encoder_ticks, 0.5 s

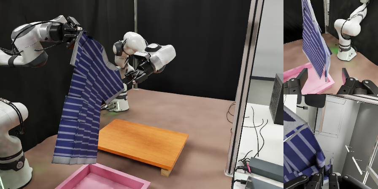R joints 9 -66 19 -144 -53 151 -34, 358 -347 723, 99 -13 0, 2 18 98, 12. L joints -48 29 11 -72 -71 100 98, 420 -124 466, -47 -77 -42, -85 53 -1, 70. Camera 948 -1052 768, -40 86 -32, 91 42 0
2146,1295,2263,410,1443,3771,1660,12,1497,2378,2171,1224,1235,3183,3159,70

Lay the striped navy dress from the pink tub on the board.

2146,1295,2263,410,1443,3771,1660,0,1484,2383,2162,1219,1233,3205,3170,70
